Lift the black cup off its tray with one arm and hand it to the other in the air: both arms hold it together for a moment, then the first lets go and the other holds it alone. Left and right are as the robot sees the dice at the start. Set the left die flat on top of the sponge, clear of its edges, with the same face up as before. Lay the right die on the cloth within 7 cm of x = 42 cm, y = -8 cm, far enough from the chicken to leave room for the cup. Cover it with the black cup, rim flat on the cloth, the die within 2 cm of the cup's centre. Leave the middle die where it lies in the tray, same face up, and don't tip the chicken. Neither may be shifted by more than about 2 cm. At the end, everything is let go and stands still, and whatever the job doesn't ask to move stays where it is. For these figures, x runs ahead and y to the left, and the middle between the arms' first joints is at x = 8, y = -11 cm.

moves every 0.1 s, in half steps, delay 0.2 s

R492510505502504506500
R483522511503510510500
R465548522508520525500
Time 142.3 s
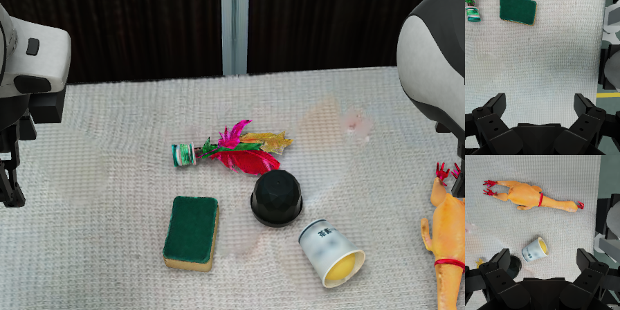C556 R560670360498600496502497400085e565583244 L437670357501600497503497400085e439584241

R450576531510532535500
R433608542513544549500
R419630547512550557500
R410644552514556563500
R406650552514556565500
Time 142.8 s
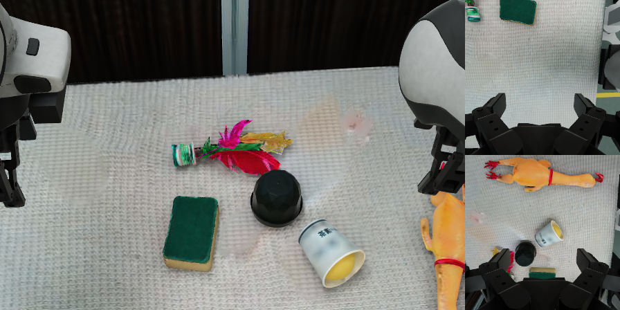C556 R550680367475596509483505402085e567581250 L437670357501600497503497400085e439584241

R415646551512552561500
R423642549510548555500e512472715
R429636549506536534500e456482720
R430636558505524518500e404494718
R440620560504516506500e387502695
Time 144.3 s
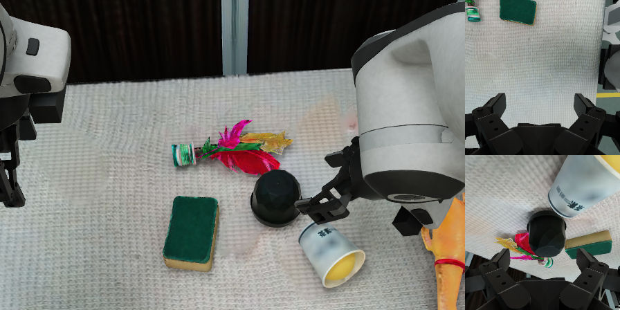C556 R525717383446577534447500415085e560577297 L437670357501600497503497400085e439584241

hold
R502504500
R502504500
R502504500
hold
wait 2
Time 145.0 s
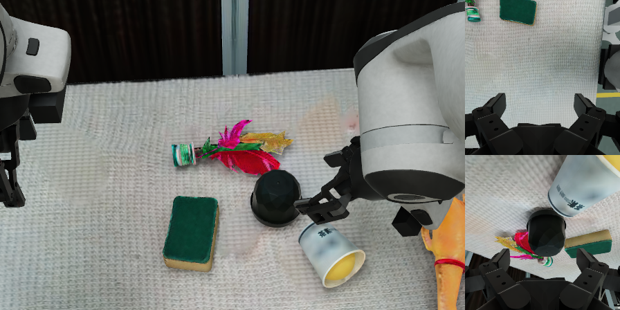C556 R525717383445576534447500415085e559577298 L437670357501600497503497400085e439584241

hold
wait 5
R490516503
R478530505
R461554511
R449574517
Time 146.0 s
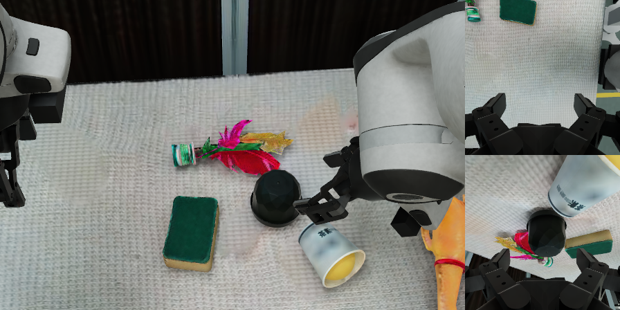C556 R524718383445576535447500415085e557578300 L437670357501600497503497400085e439584241

R453574521
R459570521496496496500
R469554520498496496500
R475540518
R483520511
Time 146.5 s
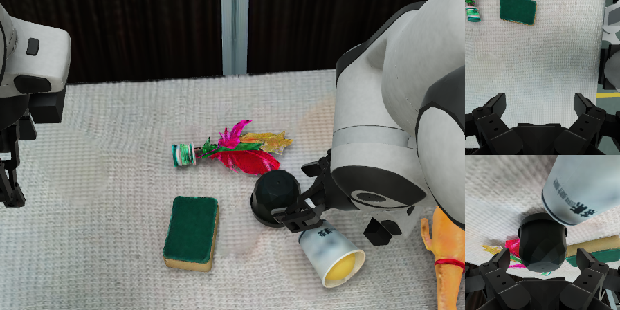C556 R517729386444576534447499415085e549582310 L437670357501600497503497400085e439584241

R488508505
R492498501
R492494497
R492494495500500498465
R492494495500500498465
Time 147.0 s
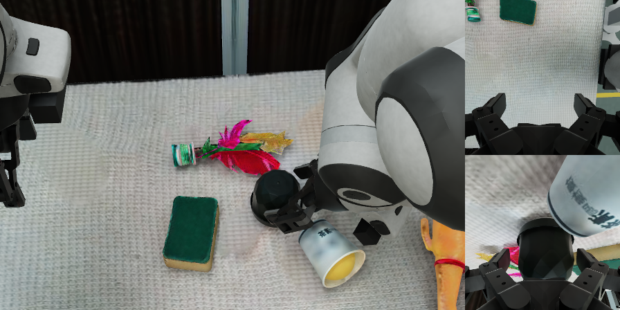C556 R516732388445576534447500415085e545585314 L437670357501600497503497400085e439584241

R494494496500500498465
R500496498500500498480
R504496498500500498482
R506496498500502498482
R508496501500502498482
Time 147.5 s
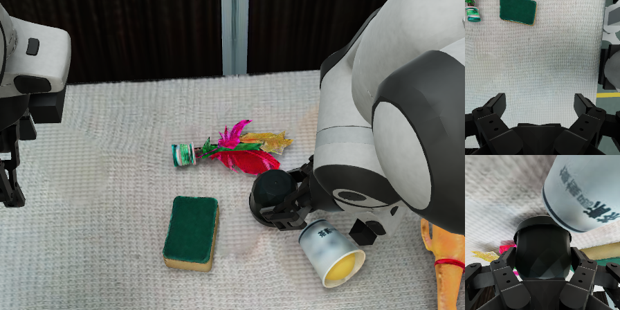C556 R514732387445576533448500415068e545585314 L437670357501600497503497400085e439584241

R506496500
R506496498
R504496498
R502496498
hold
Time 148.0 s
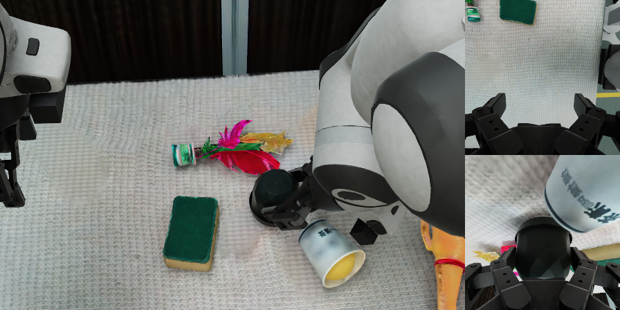C556 R515732387446577534448501415068e545585314 L437670357501600497503497400085e439584241

R498496498
R498498498
R498498496
R500490494
R501482490
R503470490 L510504505500500494500
R503460490 L521506509501500490500
R501440492 L545514521502498476500
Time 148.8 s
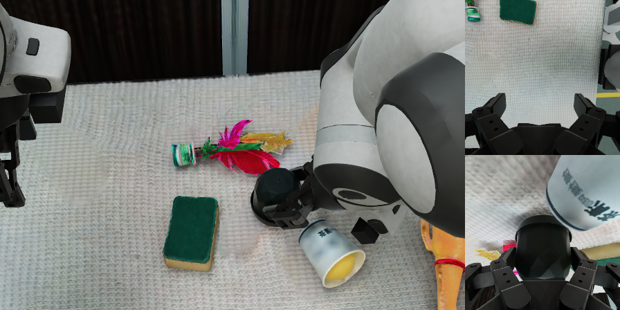C556 R515730387446577535447501415068e546584312 L437670357501600497503497400085e439584241

R497424492 L568524529502498466500
R487402489 L597538542503498450500
R479384485 L615550552502500442500
R462396471498478502490 L628564558502500432500
R446414460498458502490 L634572561501498428500
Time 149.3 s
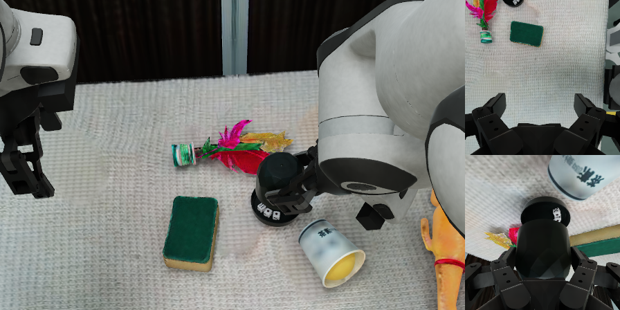C556 R515718388446577535446501416068e553580303 L449671362522597502505501400085e435582245

R428440443498438500490 L625582556500498440500
R414464434496424500490 L613590547499500456500
R412482432496424500490 L592594532498500476500
R416492436496430500490 L575592521497500490500
R433496454496446498490 L551578511
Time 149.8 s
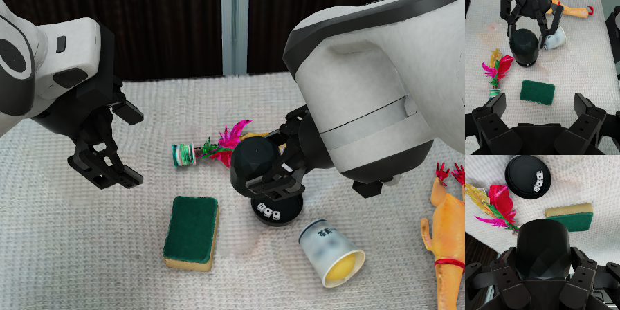C556 R503704380437576515479501402068e560576292 L473682372556583505506501400085e430578261

R448496471498458498490 L536562506
R467502486498472498490 L522540503
R482506497496482498490 L512524503
R492510501496488496490 L508516503
R496512504496492496490 L506512502
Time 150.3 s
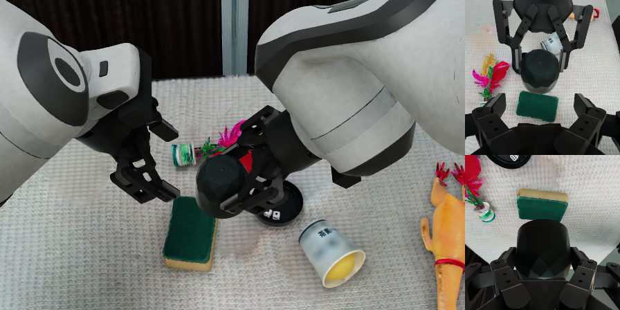C556 R494702373434575500502501400068e560576292 L479691373557582503506499400085e432576272

R496512504496492496490 L506512502
R496512504496492496490 L504512500
R496512506496494496490 L504512500
R498512506 L502510498
R500510506 L502506500
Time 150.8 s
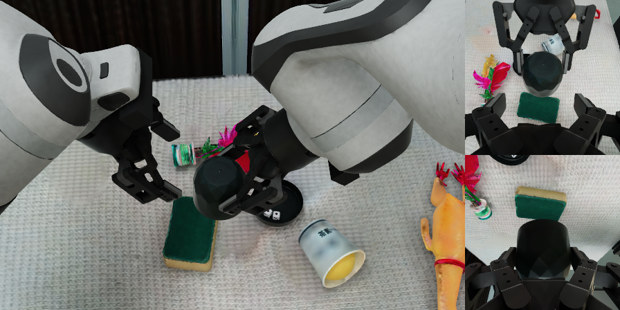C556 R493702373435576497506501400068e560576292 L480692373557582504507500400085e432576273

R502506504
hold
R502496500 L500496502
R502494498 L500496500
R500494496 L500496500
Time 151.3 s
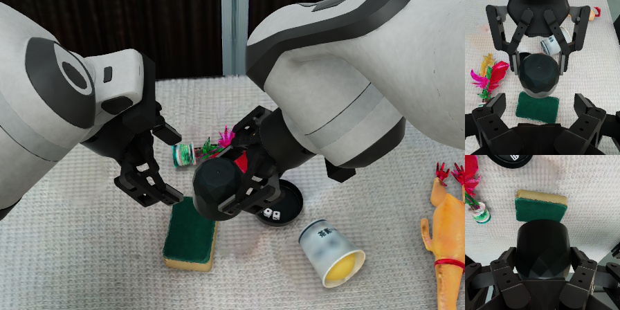C556 R493704374436577496506499400068e558577295 L480693373557582503506500400085e433575274

R500494496 L500496500
R500494496 L500496500
R500494496 L500496500
R500494496 L500496500
R500494496 L500496500
R500494496 L500496500
R500496496 L500496500
R500498496 L500496500
R502500494 L500496500
R502502494 L500496500
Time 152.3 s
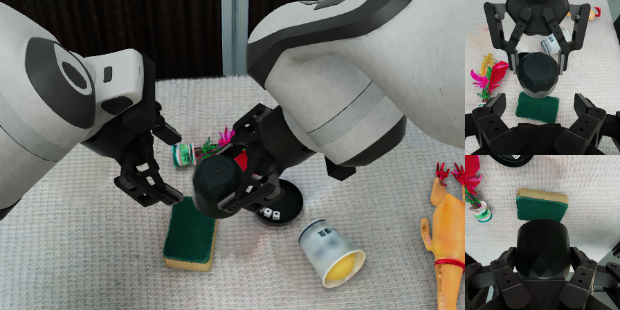C556 R493703375436577496506500400068e558577294 L480693373557582503506500400085e433575274

R502502494
R502502496
hold
hold
hold
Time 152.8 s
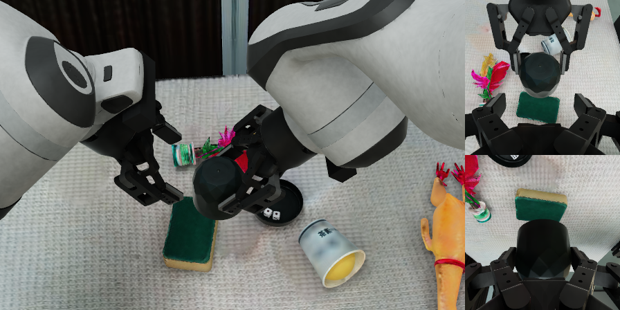C556 R493703374436577496506500400068e558577294 L480693373557582504506500400085e433575274

hold
L510508499
L520520499
L536542500
L546564501
L548584499
L544596501496504506500
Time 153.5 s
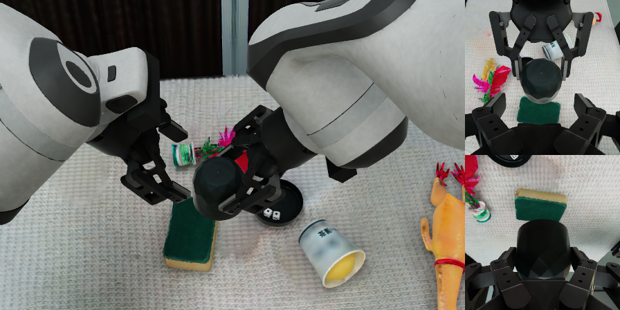C556 R493703374436577496506500400068e558577294 L484693374560580506507501400085e434575276

L532588502495504508500
L522576507495502508500
L517558513498502506500
L517548515
L513538515
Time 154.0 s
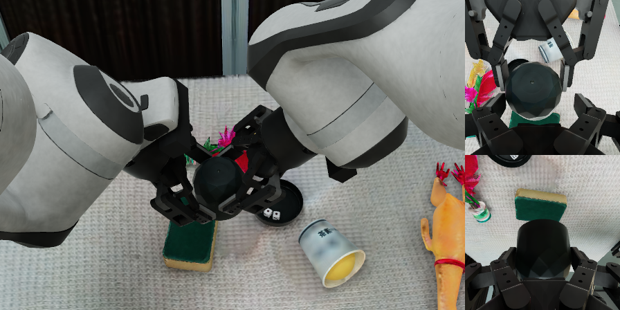C556 R493703374436577496506500400068e558577294 L490704372559581504506500400085e438575284

L509534513
L507530510498502506500
L507530509498502506500
L507528509498502506500
L505528508
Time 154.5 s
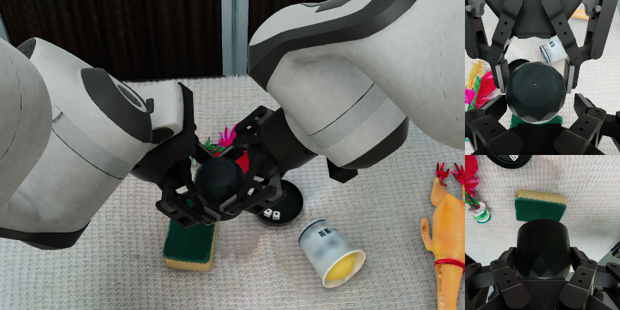C556 R494703374436577496506499400068e558577294 L491705373559580505506501400085e440576287

L504524506498500504465
L500518502498500502465
L496512498498500502466
R490494497 L492508497498500502469
R490494497 L492508497498500502469
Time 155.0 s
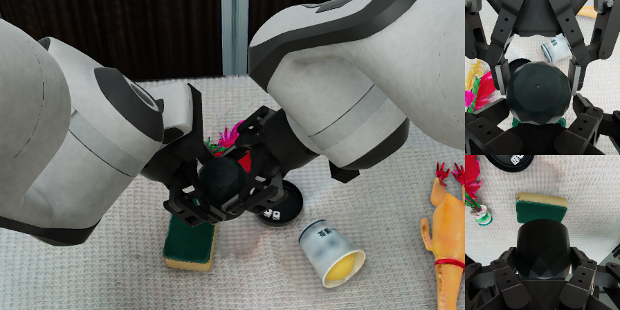C556 R494704374437578496505500400067e558577294 L493708374558581504506501400081e441576290

R490494497 L492508497498500502469
R490494497 L492508497
R490494497 L492508497
R490494497 L492508497
R490494497 L492508497
R490494497 L492508497
R490494497 L492508497
R490494497 L492508497
R490494497 L492508497
R490494497 L492508497
R490494497 L492508497
R490494497 L492508497
R490494497 L492508497
R490494497 L492508497498500502514
R490494497 L492508497
R490494497 L492508497
R490494497 L492508497
R494496500 L492504497
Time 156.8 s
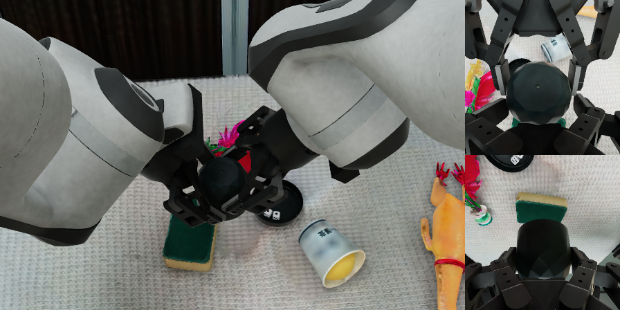C556 R494704374437577496505499400068e558577294 L493708374558581504506500400085e441576290

R496496502 L494500500
R496496502 L494500498
R496496502 L494500498
R496496502 L494500498
R496496502 L494500498
R496496502 L494500498
R496498500 L486490497
L480480497
L468464496
L458448493
L454438491
R508508501 L457430487
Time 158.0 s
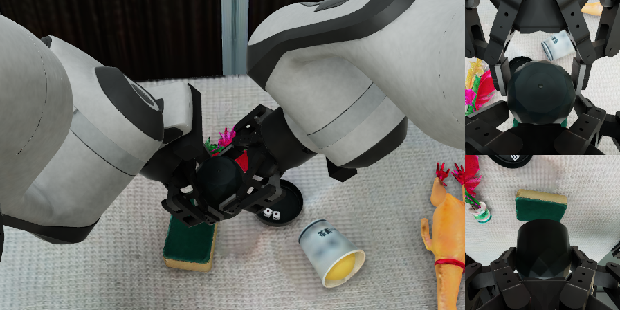C556 R492702374436576495507500400068e558577294 L491708375556583503504501400085e441576290

R516514501 L467436484498496496500
R518518501 L475446480
R518520499 L481458479
R518520499 L483464479
R516520499 L483466477
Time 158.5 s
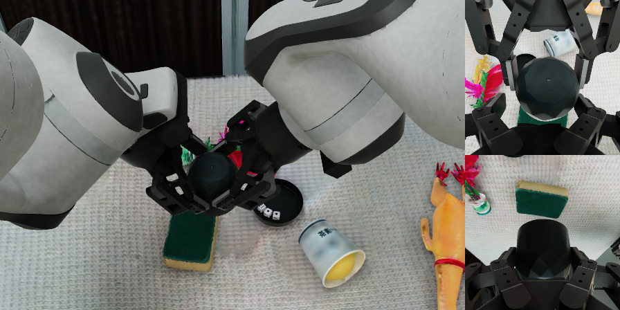C556 R491701374435576496507501400068e559576293 L488704376557582503504501400085e439576287

R514518499 L483468479
R510514503 L485466481
R506508506 L489468485
R501500508 L497470492
R497498508 L502476498
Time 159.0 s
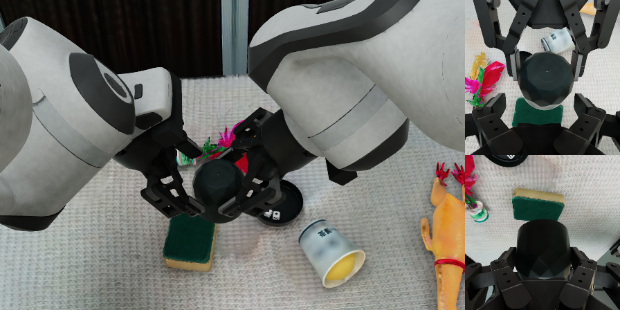C556 R493704373436577495506499400068e559576293 L485703374556583502506498400085e437575284

R497496508 L504484502
R495496508 L504494504
R496496506 L504502506
R496496506 L502508504
R496498504 L502508504
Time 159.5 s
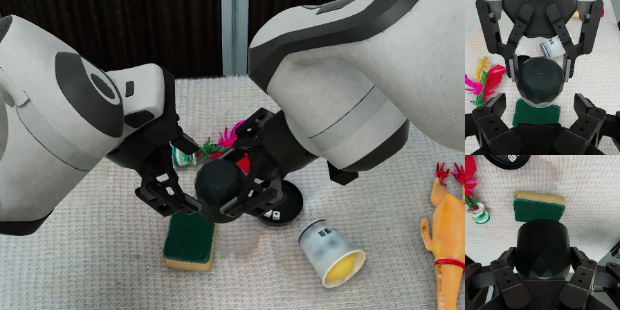C556 R494704373436577496506500400068e559577294 L485699373558582504506500400085e435575279

L502508504
L502508504
L502508504
L502508504
L502508504
L502506504
L504504506
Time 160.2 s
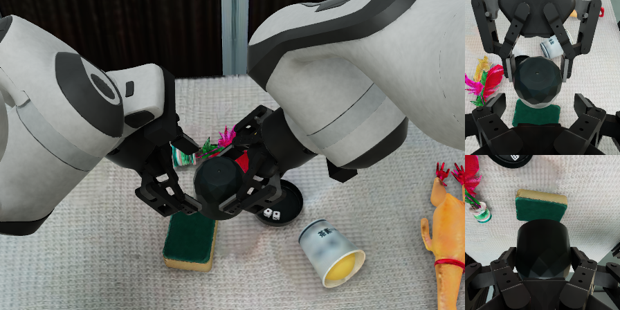C556 R493703374436577496506500400068e558577294 L485699373558582504506500400085e435575280

L504502506
L503498508
L503498508
L504498506
L502498502
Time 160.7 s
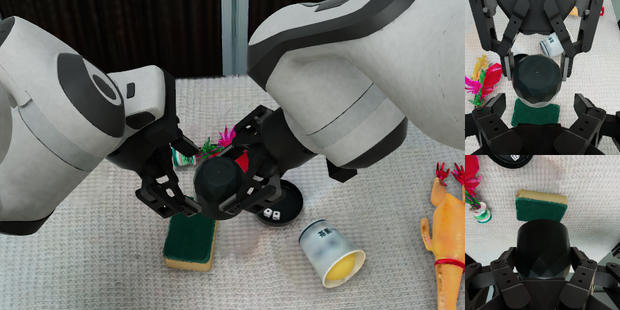C556 R493703374436577496506500400068e558577294 L485700373557582503506499400085e436575281

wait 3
L506508502
L512516505
L516524505
L519528509
L521528509
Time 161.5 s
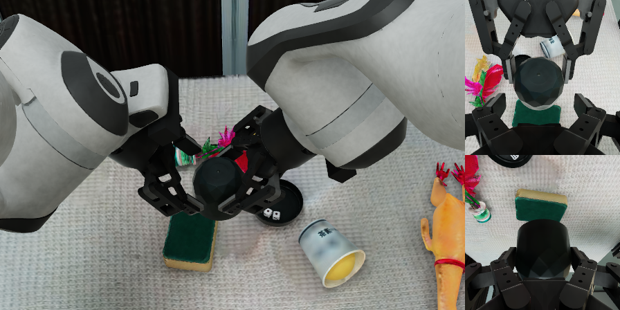C556 R493703374436577496506500400068e558577294 L486701373557582502505499400085e437575282

L521528509
L521526509
L519524509
L519522509
L519522509
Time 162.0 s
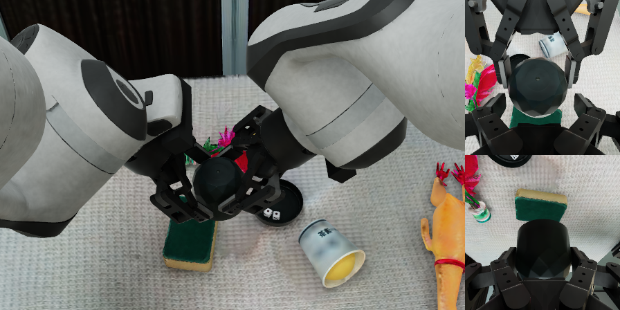C556 R493703374436577496506500400068e558577294 L490706373556583502505499400085e439576287

L515516511
L509510511
L505504510
L503500508504496496500
L503498508504496496500
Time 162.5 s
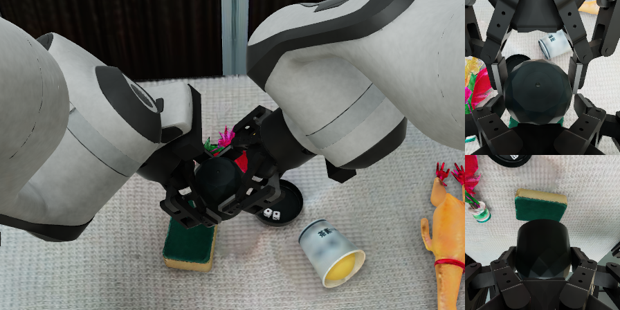C556 R493703374436577496506500400068e558577294 L492709374556583501504498400085e441576290

L502498504
hold
hold
hold
hold
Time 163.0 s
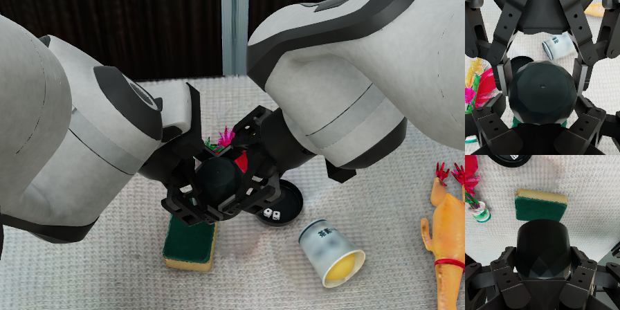C556 R493703374436577496506500400068e558577294 L492708375557582504506500400085e442576291

L500500498500500500465
L500500498500500500465
L500500498500500500466
L500500496500502500474
R494494496 L498500498500500500481
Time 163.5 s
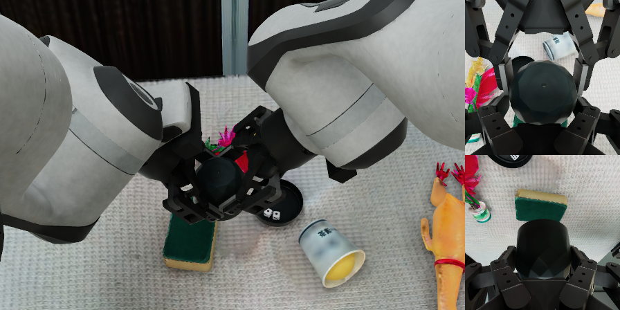C556 R494704374436577496506500400068e558577294 L492708375558582504506500400069e442576291

R494494496 L498500500500500500481
R494494496 L498500500500500500481
R494494496
R494494496
R494494496
R494494496
R494494496
R494494496
R494494496
R494494496
R494494496
R494494496
R494494496
R494494496
R494494496498500502517
R494494496498500502517
R494494496498500502517
R498496498500500500511
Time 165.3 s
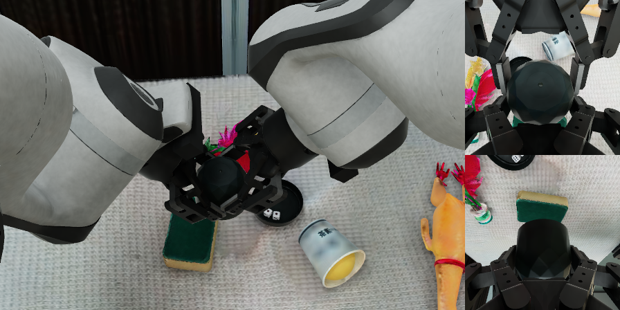C556 R494704374436577496506499400074e558577294 L492708375558582504506500400069e442576291

R510504505
R518512505504502496500
R518514505504502496500
R518514505504502496500
R516514503
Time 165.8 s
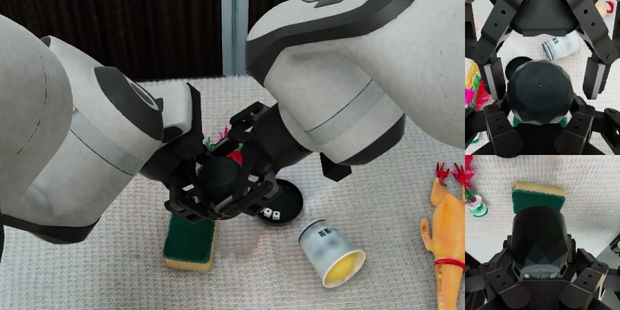C556 R491702373435576495506498400085e559576294 L492708375557582504506500400069e442576291

R512512501
R508508501
R504506502
hold
R508492503
